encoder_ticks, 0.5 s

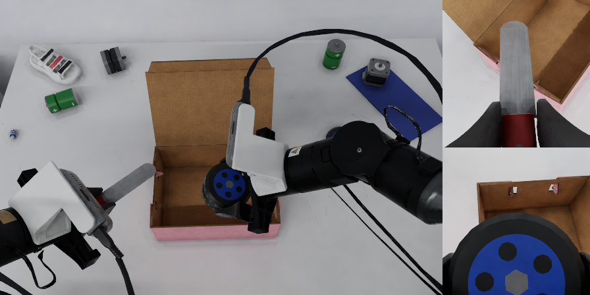R joints 35 87 -56 52 41 -86, 241 4 169, 13 69 -71, 99 -11 8, 70. L joints -6 46 -34 -36 47 60, 207 185 193, 56 -46 -69, -73 -67 -15, 21. Camera 5 1 706, 49 2 -87, 1 -100 -2
2443,3037,1406,2643,2516,1073,70,1975,2574,1656,1644,2579,2730,21

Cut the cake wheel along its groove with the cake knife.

2531,3045,1463,2414,2267,1541,29,1962,2575,1664,1864,2519,2354,0
